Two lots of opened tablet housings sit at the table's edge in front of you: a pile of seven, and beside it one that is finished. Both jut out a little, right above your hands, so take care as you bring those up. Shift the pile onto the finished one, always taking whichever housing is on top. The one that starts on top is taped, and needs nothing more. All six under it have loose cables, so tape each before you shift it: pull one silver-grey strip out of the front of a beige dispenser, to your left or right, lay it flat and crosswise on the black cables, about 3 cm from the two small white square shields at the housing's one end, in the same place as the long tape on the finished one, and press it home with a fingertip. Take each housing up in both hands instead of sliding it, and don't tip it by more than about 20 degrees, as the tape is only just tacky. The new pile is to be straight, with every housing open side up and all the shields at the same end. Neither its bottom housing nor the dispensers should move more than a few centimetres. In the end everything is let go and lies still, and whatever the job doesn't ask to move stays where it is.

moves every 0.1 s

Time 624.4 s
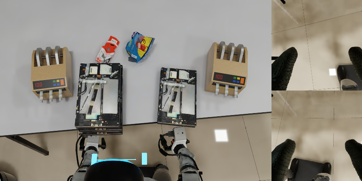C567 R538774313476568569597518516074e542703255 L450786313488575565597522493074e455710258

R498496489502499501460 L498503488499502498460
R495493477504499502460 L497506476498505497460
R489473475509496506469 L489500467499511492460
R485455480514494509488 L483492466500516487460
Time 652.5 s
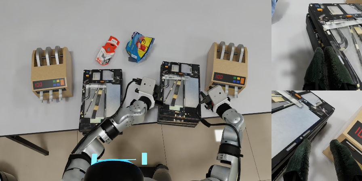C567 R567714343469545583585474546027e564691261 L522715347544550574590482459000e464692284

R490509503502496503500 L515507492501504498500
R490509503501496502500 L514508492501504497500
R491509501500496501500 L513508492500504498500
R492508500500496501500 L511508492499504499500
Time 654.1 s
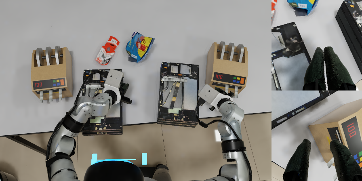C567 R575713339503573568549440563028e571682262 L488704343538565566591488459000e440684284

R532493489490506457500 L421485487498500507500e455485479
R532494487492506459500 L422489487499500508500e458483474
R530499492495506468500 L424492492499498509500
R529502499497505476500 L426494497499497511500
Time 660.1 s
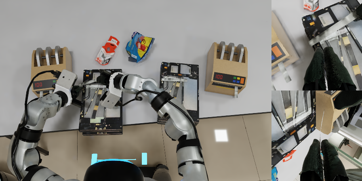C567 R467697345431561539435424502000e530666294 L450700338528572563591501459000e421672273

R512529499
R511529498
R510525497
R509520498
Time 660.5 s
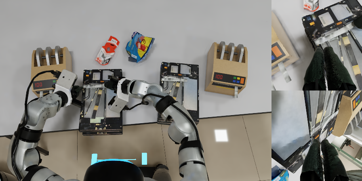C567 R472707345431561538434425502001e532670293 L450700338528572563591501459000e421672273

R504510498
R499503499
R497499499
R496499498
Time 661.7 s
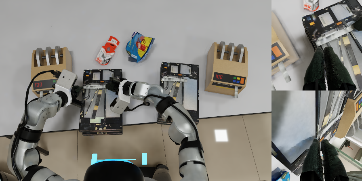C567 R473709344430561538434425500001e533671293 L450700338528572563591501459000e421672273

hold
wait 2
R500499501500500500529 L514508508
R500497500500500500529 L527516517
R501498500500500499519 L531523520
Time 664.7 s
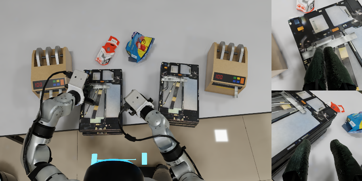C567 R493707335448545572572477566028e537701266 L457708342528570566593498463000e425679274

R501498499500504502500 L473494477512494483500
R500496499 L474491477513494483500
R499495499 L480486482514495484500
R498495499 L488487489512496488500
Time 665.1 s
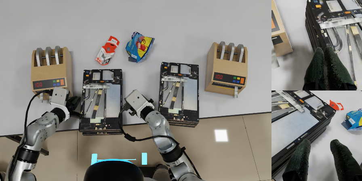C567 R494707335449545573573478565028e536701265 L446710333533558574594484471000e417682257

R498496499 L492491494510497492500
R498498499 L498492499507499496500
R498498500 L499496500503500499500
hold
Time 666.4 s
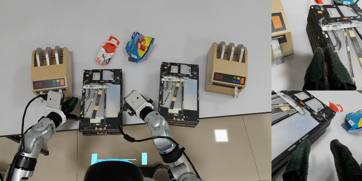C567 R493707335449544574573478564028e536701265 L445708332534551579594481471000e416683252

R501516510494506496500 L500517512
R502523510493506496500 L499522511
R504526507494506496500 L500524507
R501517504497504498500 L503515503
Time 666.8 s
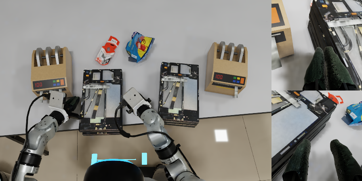C567 R493713338455550574576478561028e533700267 L445715335534551579594481471000e418686254

R496508502 L507506502
R491502499499499500500 L511500500501501498500
R486498497500497501500 L516498499501503497500
R483497494499495503500 L517497498500504496500
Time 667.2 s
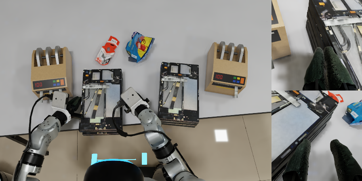C567 R492713338457550575578478559028e531700267 L447716336534551579594482471000e419688255

R480495493499494504500 L518498497500505495500
R481495493500493504500 L518497498500505495500
R481494494500493504500 L518495498501505495500
R492483495501493504500 L529484499501505495500
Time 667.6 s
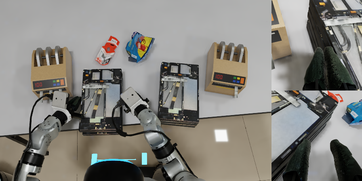C567 R492713338457551575577478559028e532700267 L447715336533552579595483472000e420688256

R504472495501494504500 L540472501501506494500
R527468498501496504500 L563468503502508493500
R541472499500496504500 L578472503501509493500
R549480500500497505500 L586482501500510495500
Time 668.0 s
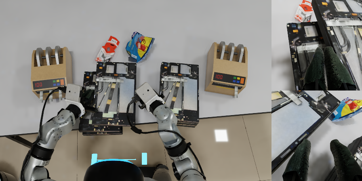C567 R505706340460550576578475557028e539699270 L460707339534549580594481471000e423690262

R548484499500497506500 L586488499499511496500
R548487500500496506500 L585492499498511497500
R549486503502496506500 L585493499499511497500
R549488503502497506500 L585496499498511497500
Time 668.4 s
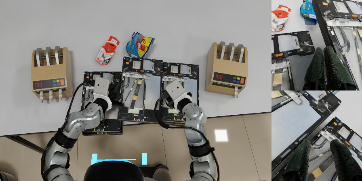C567 R532704341464551578581476553028e554696266 L487703343538549578592481467000e438693277

R550490504502497506500 L585497499499511497500
R551491505502497505500 L587496499500511497500
R552493506502497506500 L588497498501511498500
R549499505503497506500 L584501497501511498500
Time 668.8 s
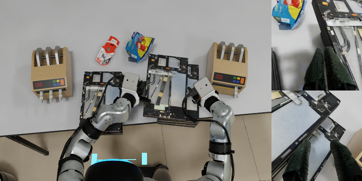C567 R555704343467551579583476550028e562691264 L510704346541550577591481464000e455692284

R546503505503498505500 L579504497502511498500
R529507504503497505500 L559509496502509498500
R515510504503497504500 L542510495503508498500
R497504502503497504500 L522503493503507498500
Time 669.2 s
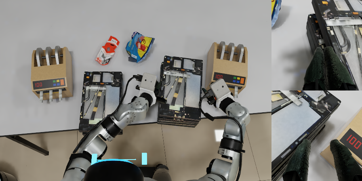C567 R567709344467551580584478549028e564689264 L523711348542551575590481462000e465690285

R490497500503498503500 L511495493503506498500
R490492501503498502500 L512489491503506498500
R495492501502499502500 L517487490503507497500
R498494501 L519488490502506497500
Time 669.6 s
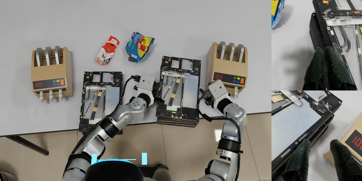C567 R565710344466550580584478549028e564690264 L521711348542550575591482461000e464691285

R498493501 L519488491502506497500
R497493501 L519489491502506497500
R498493501 L519489491502506497500
R496493501502498502500 L518489492502506497500
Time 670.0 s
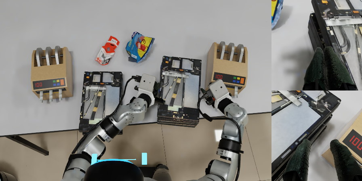C567 R566709344467550580585477548028e564690264 L522711348542550576590483461000e464691285

R495495501502498502500 L516491493502506497500
R494497500501497501500 L514494493501505497500
R493498500501497501500 L513494493501505497500
R493498500501497501500 L512494494501504497500
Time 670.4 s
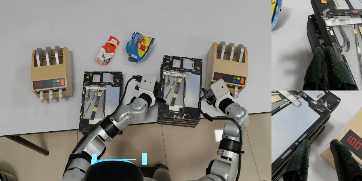C567 R567708344468549581585477548028e564689264 L522710348543549576590483460000e465690285

R492499500501497502500 L512495494500504498500
R492499500501497502500 L512496494500504498500
R492498500501497502500 L512496494500504498500
R492499500501497502500 L512496494500504498500
R492499500501497502500 L512496494500504498500
R492498500501497502500 L512496494500504498500
R492498500501497502500 L512495494500504498500
R492498501501497502500 L512495494500504498500
R492498501501497502500 L512496494500504498500
R492502502501496502500 L514499493500504497500
R491506504501495502500 L516502492500504497500
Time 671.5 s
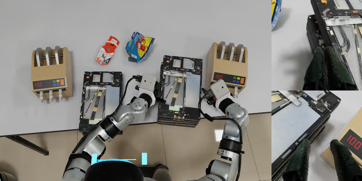C567 R567709344468549581585477548028e564689264 L522710348543549576590482460000e465691285

R491509504500495501500 L516506493501504497500
R491511503500495501500 L514508494501504497500
R491510501500496501500 L513508493500504498500
R492510499499497501500 L511507493499504499500
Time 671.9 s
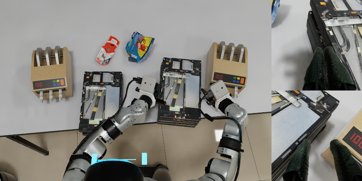C567 R567712345466548581584478549028e564689265 L522714348543549576590482461000e465692284

R494507499499498500500 L508504495499503500500
R496505499499499500500 L504503497500502500500
R499504499 L499502500500501501500
R502503499499500499500 L495502502
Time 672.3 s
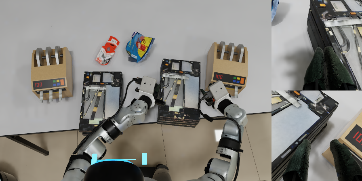C567 R567713345466549580584478549028e563689265 L522715348543549576590482460000e465692284

R506499494498500493500 L485496500499500502500
R510495489496501486500 L475491499498500503500
R522496484495502474500 L456490498495499506500
R534499482494504466500 L439495499492498509500
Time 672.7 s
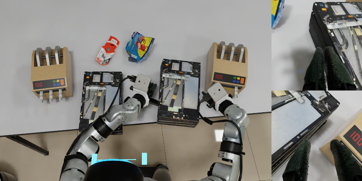C567 R569711341473557578578465552028e566689261 L515710347546552572588482457000e457691285

R545502483494506462500 L431496497491498509500
R550502485495506461500 L430497495492499508500
R554503486496506462500 L429496493494499507500
R556502486496506462500 L430496491495499506500
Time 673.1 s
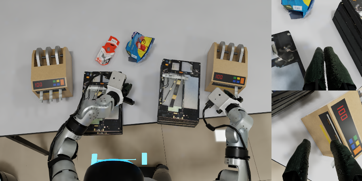C567 R581712337499566575561441553028e570686257 L494708345542560568589486457000e443688284

R550499487496507460500 L431495490496499507500
R545497487496507457500 L431493491497499508500
R530496490495508459500 L429493492498499509500
R518495493495508461500 L428494493498498510500
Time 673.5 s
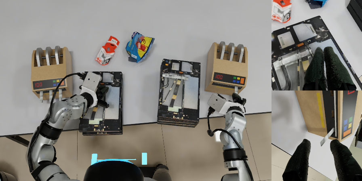C567 R592713333531564571532423556028e571684255 L473705341541565564588491454000e429682278

R513498500497507470500 L434496496498497511500e476481481
R513501505499506478500 L440497498498496510500
R519504508500505487500 L451500501498495509500
R524506508500505492500 L457502503499493508500
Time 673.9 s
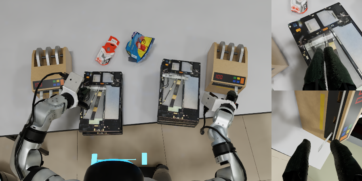C567 R592715337547556568515419557028e568686260 L456704338536570561587498451000e422675272

R522503503500504494500 L471503503499494505500
R517501498500503496500 L476501504500494504500
R513498496501503496500 L479501504500493503500
R512497496501503497500 L480500505501493503500
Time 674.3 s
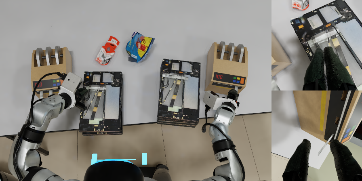C567 R594716338548556567513419557028e568686262 L454705338535572560587499451000e421674272

R513496496501503496500 L480499505501493503500
R512496496501503497500 L480499504501493503500
R510496497501503497500 L485500503501494503500
R507497498501502498500 L491500502500497502500
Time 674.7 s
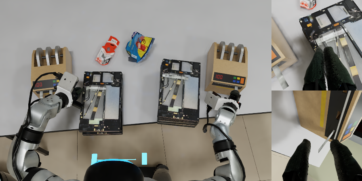C567 R595716338550555567514419557028e568686262 L451704339531572563589501455000e421674271

R505498499 L496500501
R502498499 L498501500
hold
hold
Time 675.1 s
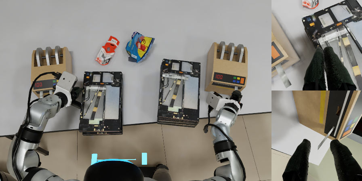C567 R597716337552554566513418556028e568686262 L449704339530572563590502456000e421674271

hold
hold
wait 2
R500500500500500500471
R500500500500500500471
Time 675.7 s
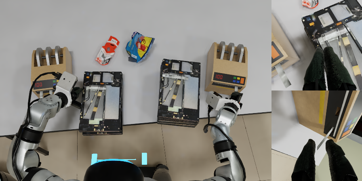C567 R597716337552554567513418556007e568686262 L449704339530572563590502456000e421674271

R500500500500500500486
hold
hold
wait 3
R498500488
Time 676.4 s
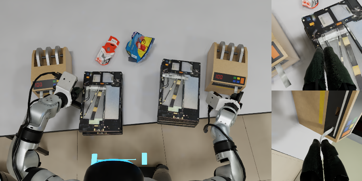C567 R597716337552554567513418556001e568686262 L449704339530572563590502456000e421674271

R495499475
R492495467
R491492465
R489485475502497499500
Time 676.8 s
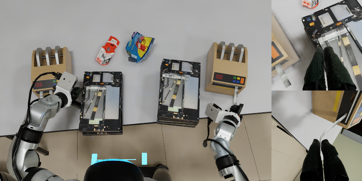C567 R594716324551555566512419558000e571686250 L449704339530572563590502456000e421674271

R487479486503495498500
R477469498504486496500
R468464502504480495500
R457463507504474495500
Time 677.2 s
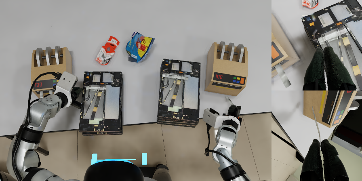C567 R588707322545550574500417556001e574682244 L449704339530572563590502456000e421674271

R451466511504473497500
R446472514503473498500
R445476515503474499500
R442483516503476500500
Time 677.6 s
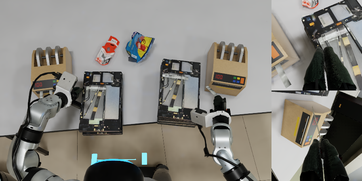C567 R571695327521544587477415548001e577676244 L449704339530572563590502456000e421674271

R441489516501477501500
R439496516500478501500
R439501516498478501500
R438505515497479501500
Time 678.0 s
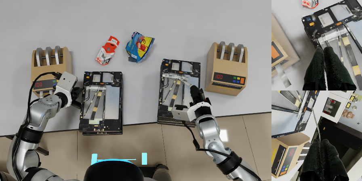C567 R549689334494540591466413536001e576677253 L449704339530572563590502456000e421674271

R439508515496480500500
R439512514496481500500
R439513513495482499500
R438515512495482498500
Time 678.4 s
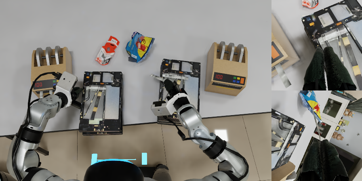C567 R523689340469541586458413527001e568681268 L449704339530572563590502456000e421674271

R438514511495481498500
R438515510494481497500
R437514508494481497500
R436514505493480497500
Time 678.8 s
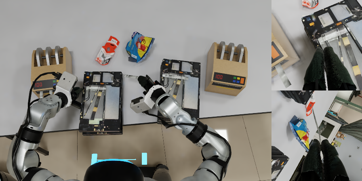C567 R500692344452546575449416519001e557680280 L449704339530572563590502456000e421674271

R437514504493480496500
R438513502493479495500
R438512500493479494500
R444512498493480494500
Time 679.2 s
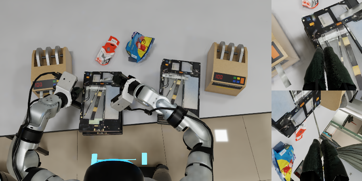C567 R478695346438553558440421509001e543675290 L449704339530572563590502456000e421674271

R449511497493481494500
R464513497494486496500
R476514496495490497500
R493521497497495499500
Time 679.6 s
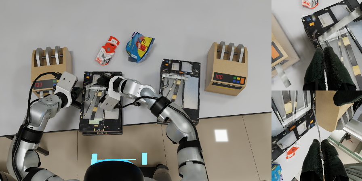C567 R466700345434560545434425503001e531670293 L449704339530572563590502456000e421674271

R502525498498497500500
R509528498
R511529498
R509524498
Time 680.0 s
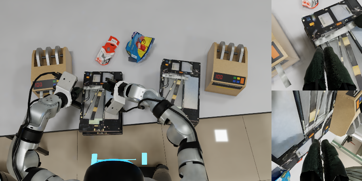C567 R470709344433561543434425503001e532673292 L449704339530572563590502456000e421674271

R507519499
R503510499
R499504499
R497499499
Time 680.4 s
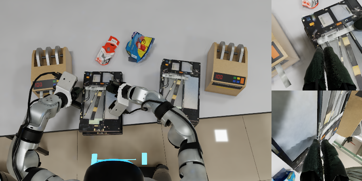C567 R472714345433560543434425503001e533675291 L449704339530572563590502456000e421674271

R496499499
R495498498
R495498498
R496497498
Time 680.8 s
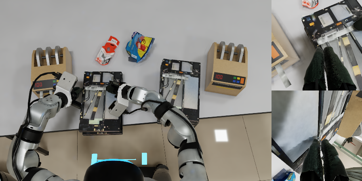C567 R472714344433561543434425503001e532675291 L449704339530572563590502456000e421674271

R497497499
R497498499
hold
hold
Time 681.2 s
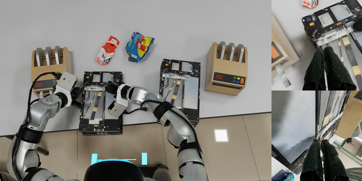C567 R472714344432560542434425502001e532675291 L449704339530572563590502456000e421674272

hold
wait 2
R500498500500500500518 L513507508
R500497500500500500518 L527515515
R500497500500500500512 L531521519
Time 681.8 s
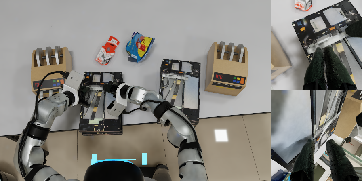C567 R471713344432560543435424502017e532674292 L457708342532572562589500454000e424677275

R502500500 L524522518
R502500500 L511517512
R502501501 L501513506
R502501501 L496510501
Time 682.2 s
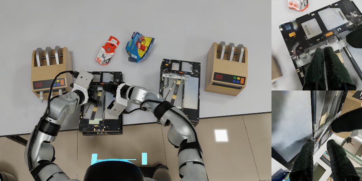C567 R471713344433560543434425502018e532674292 L461714345530572562590501456000e428680278

L498511498499500501500
R509495500 L498509497498500501500
R517490499 L498513494496500502500
R515486495495504506500 L498515492495500502500
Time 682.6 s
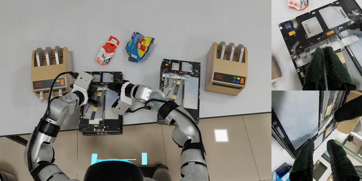C567 R476712345434561544433425504018e537675291 L461715345531572563590501456000e428681277

R507486492491507512500 L497518491494500503500
R506487492485515520500 L497519490493500503500
R508488493481521524500 L497521489493499503500
R508489494478524527500 L497520489493500503500
